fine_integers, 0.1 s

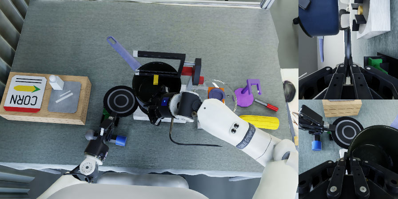R 405 -21 188, 27 54 -80, 96 -24 16, 8. L 390 104 104, 94 -32 -11, -10 4 -99, 5. Camera 122 -36 988, 36 1 -93, 4 -100 0
40487,-2112,18829,-21347,-17503,-8448,774,38984,10389,10400,-11023,15377,-13734,546

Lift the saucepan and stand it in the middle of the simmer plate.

40486,-2119,18821,-21329,-17502,-8455,0,39359,7099,10439,-10983,15412,-13839,0
